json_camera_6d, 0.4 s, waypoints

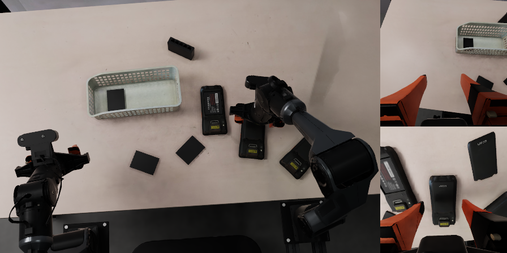R 187 -16 1088, 0 27 96, 99 10 -3, 81. L -321 65 946, -11 -30 95, 98 -19 5, 71. Camera 1105, 0 -26 -96
{"right": {"position": [0.187, -0.016, 1.088], "rotation": [0.104, -0.958, 0.269, 0.995, 0.101, -0.026], "gripper": 0.081}, "left": {"position": [-0.321, 0.065, 0.946], "rotation": [-0.163, -0.934, -0.319, 0.980, -0.189, 0.054], "gripper": 0.071}}

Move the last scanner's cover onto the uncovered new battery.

{"right": {"position": [0.188, -0.017, 1.088], "rotation": [0.099, -0.958, 0.268, 0.995, 0.096, -0.025], "gripper": 0.079}, "left": {"position": [-0.323, 0.066, 0.953], "rotation": [-0.161, -0.925, -0.344, 0.980, -0.192, 0.058], "gripper": 0.072}}
